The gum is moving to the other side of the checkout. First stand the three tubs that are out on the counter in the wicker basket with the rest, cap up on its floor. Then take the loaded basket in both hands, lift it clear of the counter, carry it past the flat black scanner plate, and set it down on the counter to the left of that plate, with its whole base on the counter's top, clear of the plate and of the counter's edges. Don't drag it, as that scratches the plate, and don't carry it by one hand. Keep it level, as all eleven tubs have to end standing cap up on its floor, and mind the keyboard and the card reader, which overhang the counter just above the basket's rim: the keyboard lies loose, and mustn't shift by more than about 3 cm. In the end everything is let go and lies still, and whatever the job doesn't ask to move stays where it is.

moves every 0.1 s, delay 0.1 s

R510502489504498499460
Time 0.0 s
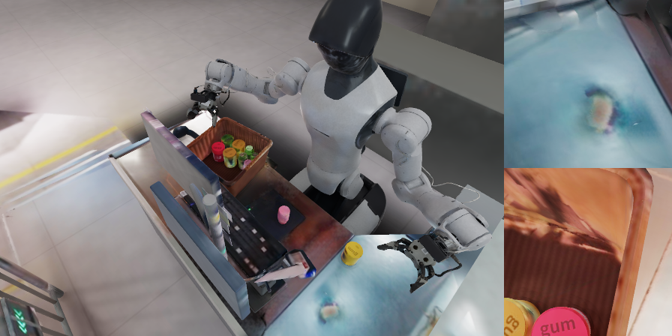C550 R439710480468559426409501541121e519716554 L594703318411526462461500592121e653727410

R520505477507497497460
R520505476507496498471e491477518
R521505477508495498489e488470521
R524508476510495498500
R526507472510494498500
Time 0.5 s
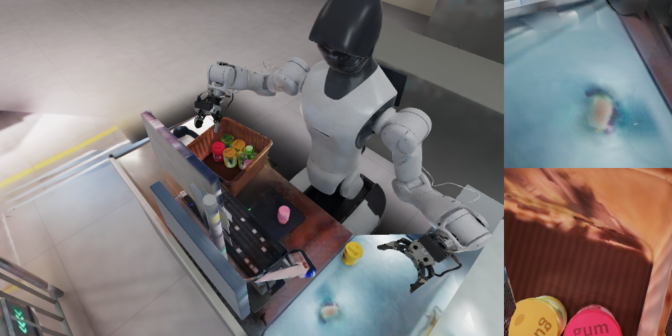C550 R447712471474568431407501537081e514708558 L594703318411526462461500592121e653727410

R526506471509494498500e474464510
R525505471509494498500e471457509
R526509473510494498500
R526508472509494499500
R526506472508494499500
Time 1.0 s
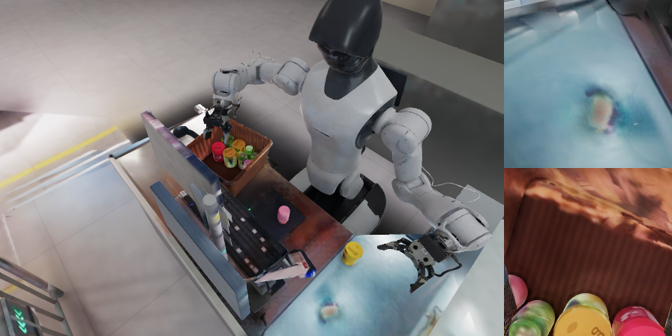C550 R459715456482578440405501530080e501691561 L594703318411526462461500592121e653727410

R525505472508494499500
R524505473507494500500
R523506474507494501500
R524507474507495500500
R524508475507495501500
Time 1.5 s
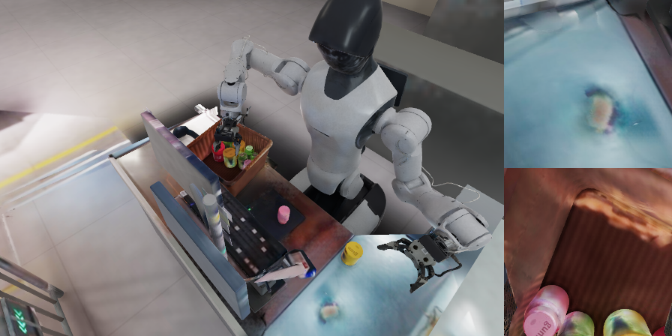C550 R472716441489584447403502522080e486665552 L594703318411526462461500592121e653727410

R523509476507494501500
R524508474506494501500
R523507473505495501500
R524508473504494501500e488481455
R524507472503494500500e490487456
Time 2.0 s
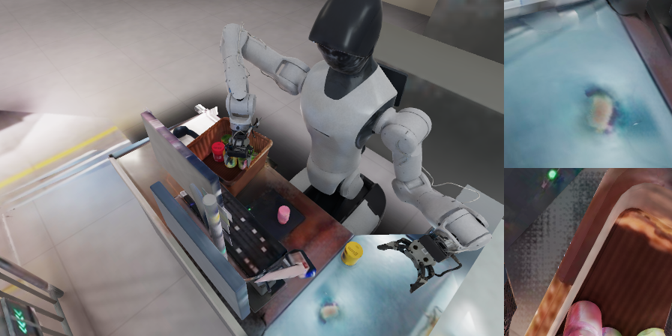C550 R483720428493588453401500515080e477642532 L594703318411526462461500592121e653727410

R526508472502495499500
R525508472502495500500
R525508472501495501500
R525509472500495501500
R526510472500495500500
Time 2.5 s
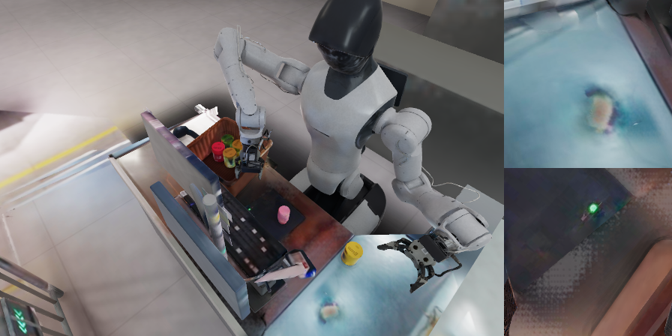C550 R496723412497589455400499506080e474637509 L594703318411526462461500592121e653727410

R525511472500495500500
R525511472499495500500
R525512473498495500500
R525511473498495500500
R525511473497495499500
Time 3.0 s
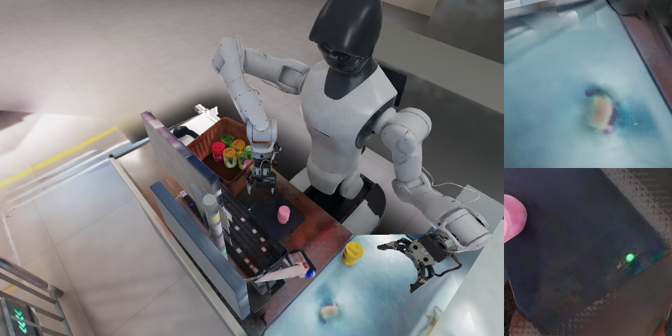C550 R506728400500588452400499499080e475638493 L594703318411526462461500592121e653727410

R526511472496495499500
R525512473497495500500
R526511472496495500500
R526511472495495499500e506518473
R526511473496495499500e506519474
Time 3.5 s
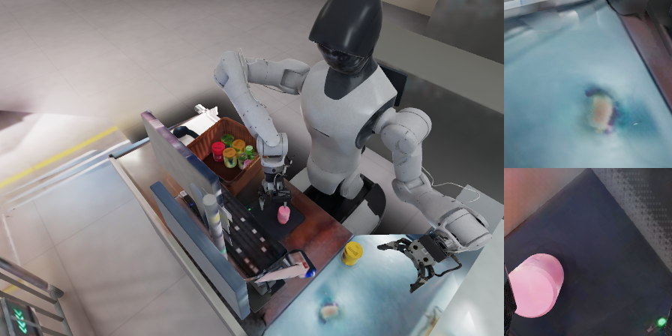C550 R518733385504584446400499491080e478643478 L594703318411526462461500592121e653727410

R525511473495496499500
R526511472494496499500
R526512473495495499500
R526512473495495498500
R525511474494496498500
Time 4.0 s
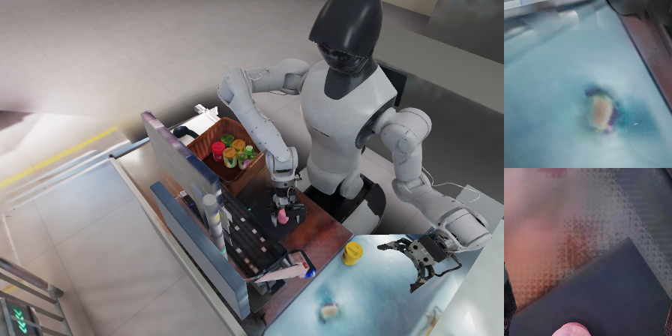C550 R529738371510579439401499483080e482652466 L594703318411526462461500592121e653727410

R522510478495496498500
R517508484497497499500e513502484
R511510488497498499500e512499486
R508512492497497500500
R505513495
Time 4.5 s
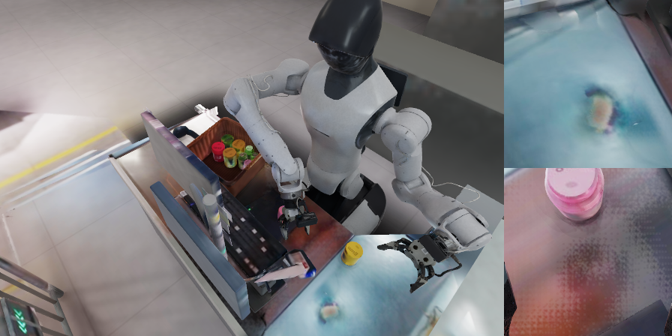C550 R537742362515573434402500478080e487656458 L594703318411526462461500592121e653727410

R505512496499499500500
R505509496e508498492
R504508497499499499500e509494492
R502505497
R501505498
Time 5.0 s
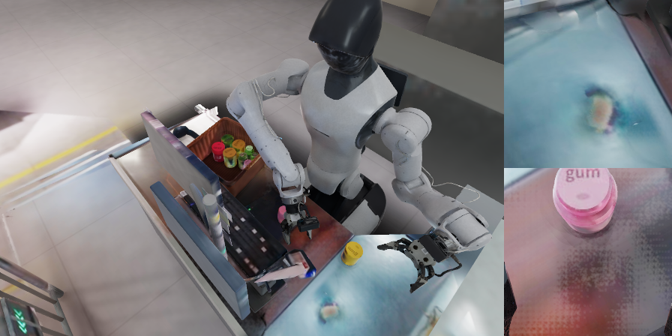C550 R540746360517571432403501476080e490657455 L594703318411526462461500592121e653727410

R502505498499499500500
R503506498
R502505499e508494494
R502503499e508492494
hold
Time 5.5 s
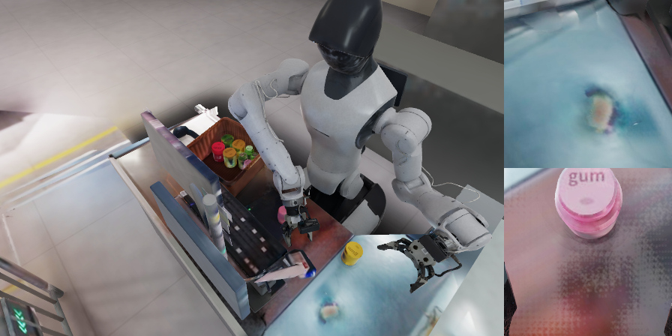C550 R541748359518571432403501476080e492657453 L594703318411526462461500592121e653727410

hold
hold
hold
R502506493
R505512485
R508517482
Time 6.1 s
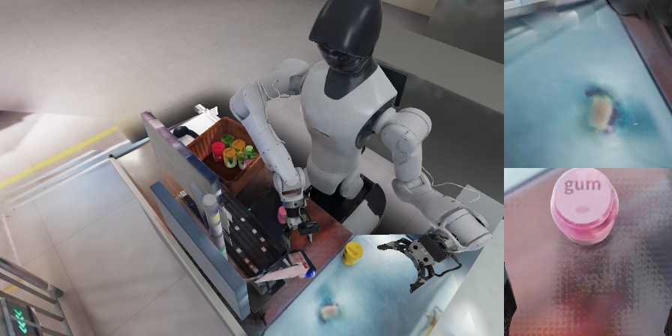C550 R541749356518570431403500475080e494657451 L594703318411526462461500592121e653727410

R509517484
R508515487e518507487
R506511492e515501490
R504508493
R502506493
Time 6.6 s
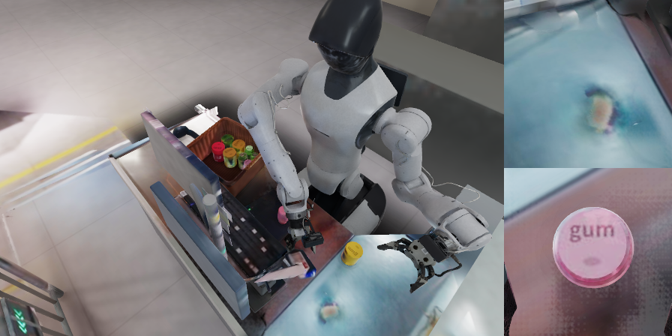C550 R544756349518571431403500475080e501662446 L594703318411526462461500592121e653727410

R502508494
R503508496
R502507497
R502506498e508500496
R502506498e508499496
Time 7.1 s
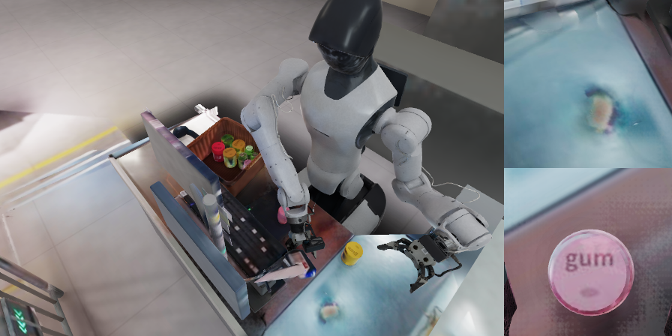C550 R544758346518571431403501476080e504664444 L594703318411526462461500592121e653727410

R502504496
R501503496
R501503499
R501503501
R501502502
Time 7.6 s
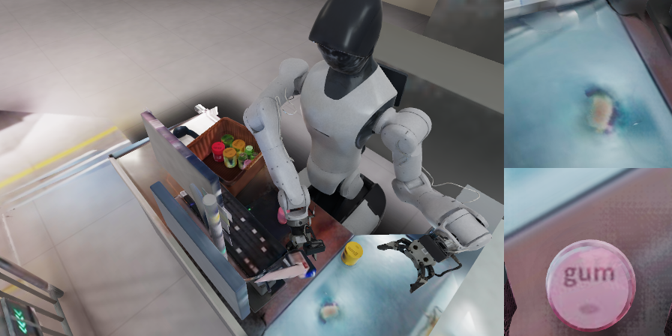C550 R545759345518570431403500475080e506664443 L594703318411526462461500592121e653727410

R501502502
R501502501
hold
R501501501
R501501502
R500501502
R500501501
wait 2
R499501501500500500460 L500500500500500500460
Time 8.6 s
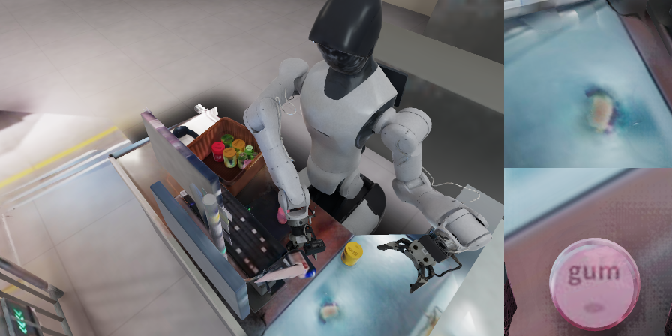C550 R545760345518571431403500475080e506664443 L594703318411526462461500592121e653727410

R499501501500500500460 L500500500500500500460
R500501500500500500460 L500500500500500500471
R500501500500500500460 L500500500500500500490
R500501501500500500460
R500501501500500500460
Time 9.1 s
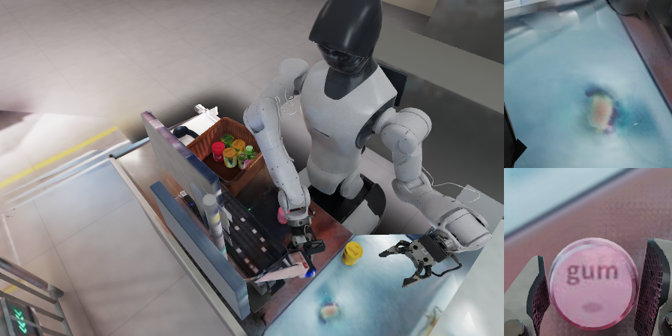C550 R545760345518571431403500475046e506664443 L594703318411526462461500592080e653727410

R500501501500500500460
hold
R509494510 L500510509501502495500
R519487519 L499519518502504489500
R522485519 L499519519501504489500e529486512
R517481520500498499490 L499517518501504490500e532483512
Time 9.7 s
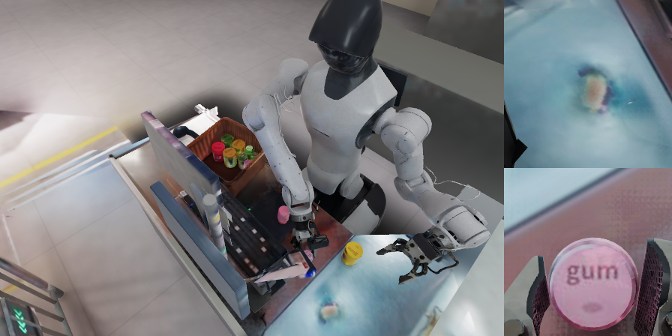C550 R549758350517571432403500475046e505661444 L594707322412533465464502593080e656725412

R512479524500498500490 L500522519503505489500
R511477525499498500490 L499520519502505489500
R499478525499497500490 L499518518502504490500e522484507
R486479525 L499517517501504491500e525481507
R477479523500498500490 L500519517502504491500
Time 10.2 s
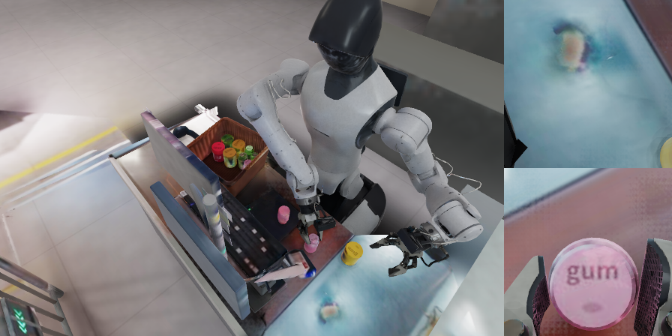C550 R553749363520571433404500471046e500652448 L593716331417549472471505596080e668718416

R485487514 L500511511501503494500
R483487514 L500509509501503495500
R481485520500498500490 L500512511501503493500e515486500
R475482523500497500490 L499515514502504492500e517483501
R482488513 L499510511501503495500
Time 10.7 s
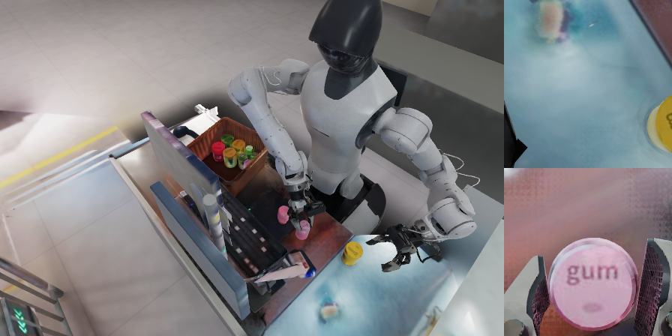C550 R545742373523571434405501468046e492643458 L593723337422559478477506597080e674713417

R483488514 L500509509501502495500
R482485520500498500490 L500511511501503494500e510489500
R475482523e482485534 L499514513502504493500e512486498
R482487513e487492523 L500509509501502496500
R484487514499499500490 L500508508501502496500
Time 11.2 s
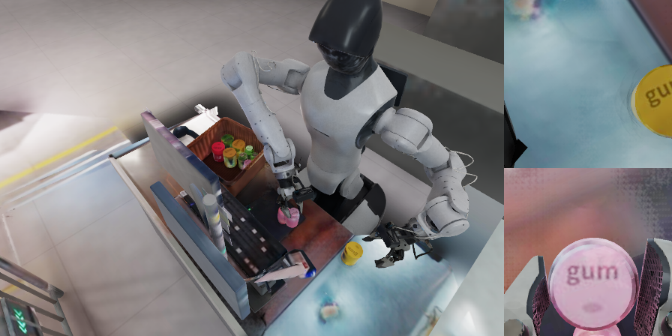C550 R536735382524571434406500465046e486636470 L593728342427567483482506598080e679707417

R482485520 L500509509501503495500e508490497
R474482524500498500490 L499510510501503495500e510487496
R483488514 L500507507501502497500
R482488513 L500507508501502496500
R481485520500498501490 L500508509501503495500
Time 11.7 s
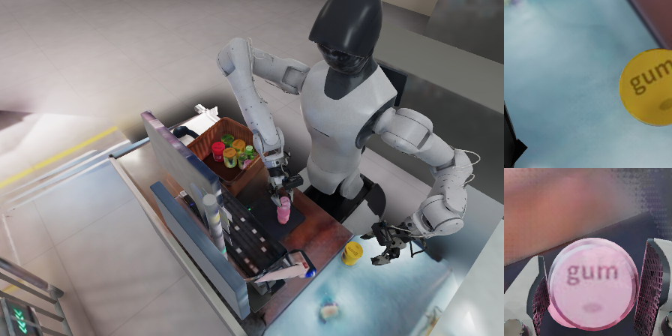C550 R528729391527571435407501462046e482630483 L593732345432572486486505599080e682704416

R475482524 L499510510501503495500
R483487513e494497529 L499507506501502497500
R484487514499499500490e494500530 L499506506501502497500e508488495
R482484519 L500507506501502497500e509486494
R474481523500499500490 L501509508501503496500
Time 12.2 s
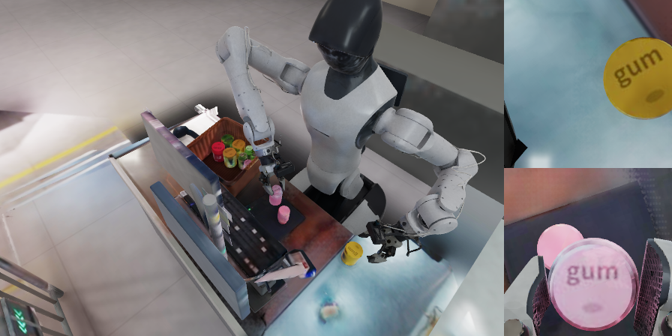C550 R520723400529571436409500458046e480627497 L593735349436576490490505599080e684701414

R483487513 L500505506501502497500
R483487513499500500490 L500505505501501497500
R481485520499498500490 L500506506501502497500
R475481523 L500508507501502496500
R483487512499500500490 L500505504e505491495
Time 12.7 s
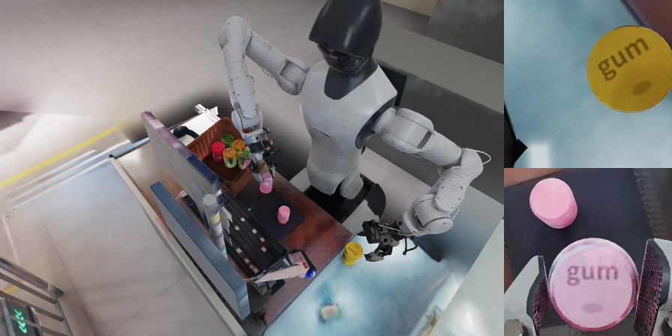C550 R510716411531571438410501456046e481626514 L593739351440580493493503600080e685698412

R484488513499499500490e500509528 L499505505501502498500e505490494
R480486520e502513536 L500507506501503497500
R474482522499499500490 L500507506501502496500
R483487512 L501505504
R481492513 L500505504
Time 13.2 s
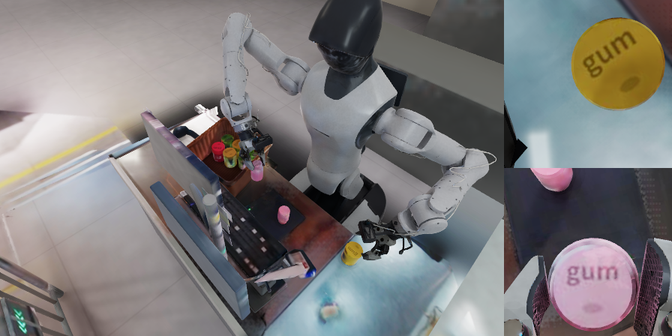C550 R502710420534572439412501453046e482630530 L593741354444583496496502600080e687695409

R478495522499498500490 L500506504500502498500
R472494525 L499507505501502498500e503492493
R481495514 L500504502e503492494
R482496514499500500490 L501506502
R479498522500497500490 L501507502500501498500
